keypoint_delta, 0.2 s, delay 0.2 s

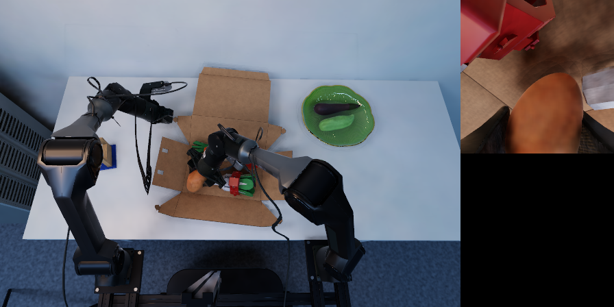R -80 827 242, -36 92 -15, 70 15 -70, 47. L -192 824 445, 49 85 16, -86 46 20, 0. Camera 863, 2 93 36, 100 -2 0

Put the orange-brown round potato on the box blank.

R497502504483496517514503482 L502502499498500502498500502
